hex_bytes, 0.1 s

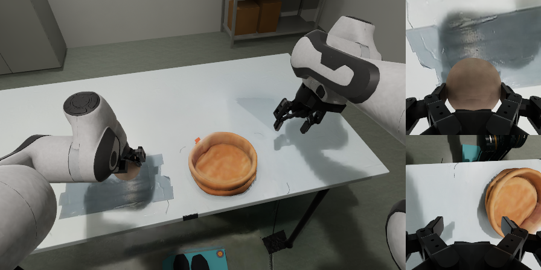R 263 575 548, -25 96 -10, -96 -26 -12, 85. L -236 651 474, 0 97 26, -100 1 -5, 73. Camera 756, 0 74 67, 100 0 0

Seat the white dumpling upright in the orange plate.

8008008008008008000027DE7537DF8008008009C8
